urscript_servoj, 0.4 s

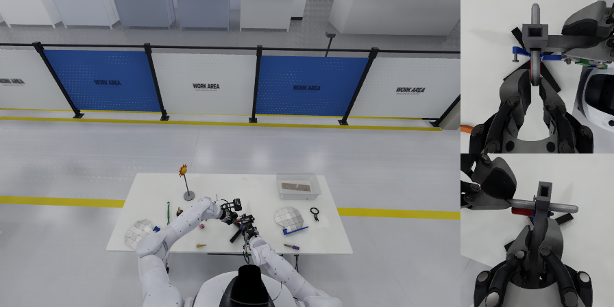R joints -68 -67 43 -110 -71 31 40, 470 -36 166, 82 30 -48, 35 -94 0, 19. L joints 18 -59 -15 -75 29 -36 -39, 502 25 164, 15 -66 -74, -97 -23 1, 11. Camera -101 44 1323, 70 2 -71, 3 -100 0
servoj([-1.1826, -1.1644, 0.7454, -1.9176, -1.2386, 0.5455, 0.7061]) # right
rq_move(214) # right
servoj([0.3201, -1.0232, -0.2688, -1.3106, 0.5101, -0.6243, -0.6825]) # left
rq_move(231) # left

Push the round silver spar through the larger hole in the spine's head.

servoj([-1.1828, -1.1659, 0.7424, -1.9183, -1.2402, 0.5460, 0.7068]) # right
rq_move(188) # right
servoj([0.3211, -1.0248, -0.2669, -1.3073, 0.5119, -0.6317, -0.6694]) # left
rq_move(203) # left
